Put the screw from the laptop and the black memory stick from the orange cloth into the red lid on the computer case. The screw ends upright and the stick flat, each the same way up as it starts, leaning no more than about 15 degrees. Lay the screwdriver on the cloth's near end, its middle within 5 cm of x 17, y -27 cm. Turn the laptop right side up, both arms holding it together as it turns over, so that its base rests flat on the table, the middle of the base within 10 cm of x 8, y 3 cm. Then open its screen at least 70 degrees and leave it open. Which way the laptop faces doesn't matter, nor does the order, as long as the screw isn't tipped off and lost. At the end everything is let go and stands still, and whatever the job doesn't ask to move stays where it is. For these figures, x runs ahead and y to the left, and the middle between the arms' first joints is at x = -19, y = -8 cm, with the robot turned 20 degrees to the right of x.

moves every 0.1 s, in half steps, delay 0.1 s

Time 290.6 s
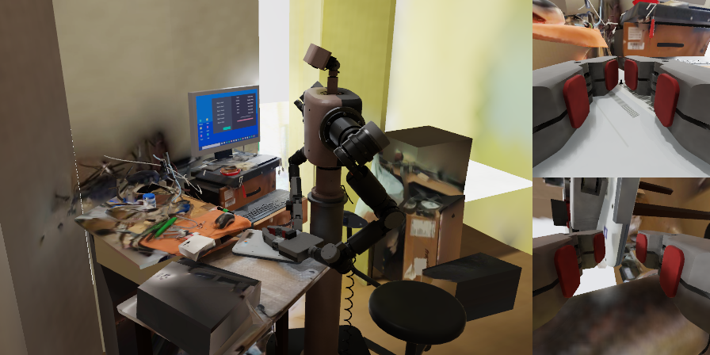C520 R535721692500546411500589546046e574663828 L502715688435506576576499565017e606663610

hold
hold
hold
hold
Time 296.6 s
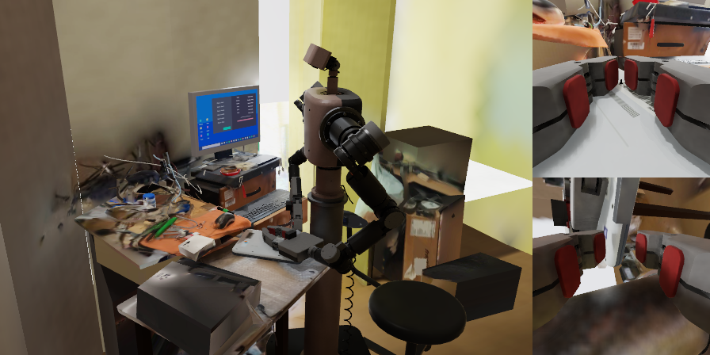C520 R535721692500546411500589546046e574663828 L502715688435506576576500565014e606663610

hold
hold
hold
hold
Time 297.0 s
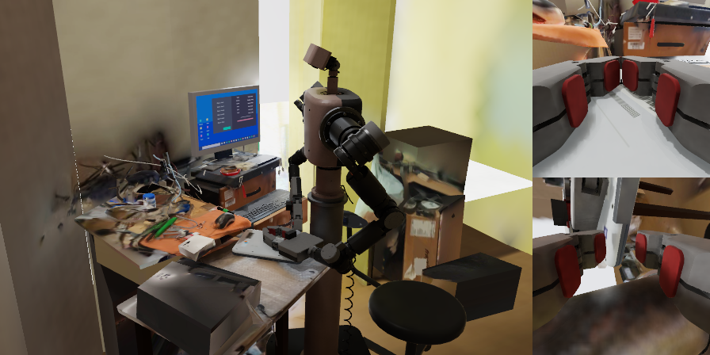C520 R535721692500546411500589546046e574663828 L502715688435506576576500565010e606663610

hold
hold
hold
hold
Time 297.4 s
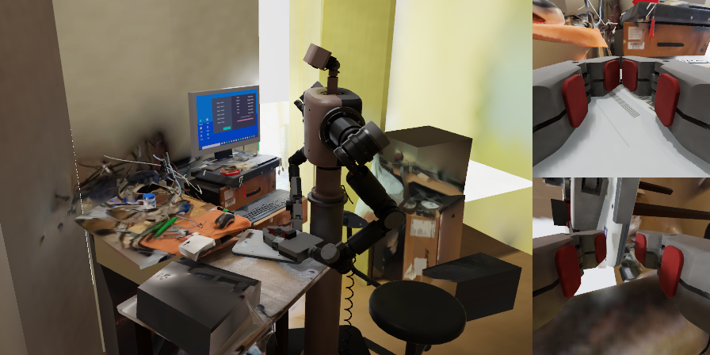C520 R535721692500546411500589546044e574663828 L502715688435506576576500565010e606663610

hold
hold
hold
hold
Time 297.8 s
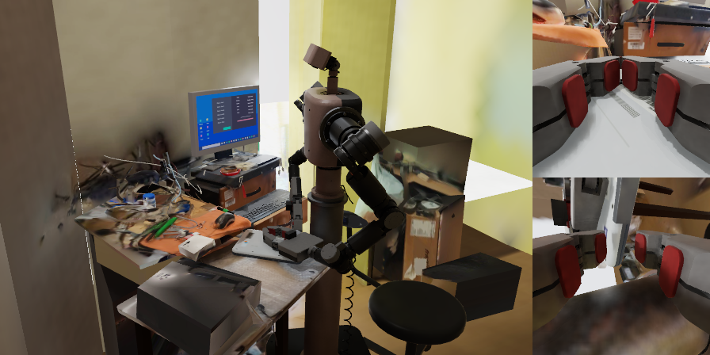C520 R535721692500546411500589546045e574663828 L502715688435506576576500565010e606663610

hold
hold
hold
hold
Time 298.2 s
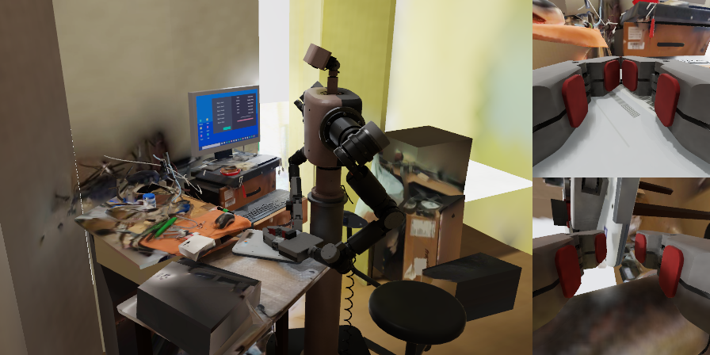C520 R535721692500546411500589546044e574663828 L502715688435506576576500565010e606663610

hold
hold
hold
hold
